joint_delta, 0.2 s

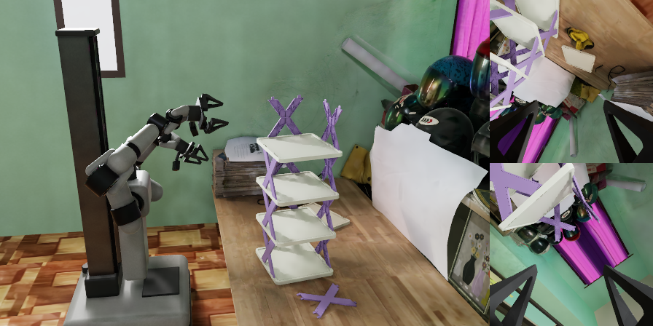R joints -111 83 -46 -136 -17 4 -49, 390 -59 665, 97 23 -11, -13 80 58, 90. L joints 46 69 127 -140 27 -38 -85, 323 261 375, 80 -3 -61, -32 83 -45, 89. Torso joints 48. Base. Camera 250 -1711 1079, 12 93 -34, 99 -13 0

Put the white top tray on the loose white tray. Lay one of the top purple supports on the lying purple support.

R500500500500500500500499 B509497500
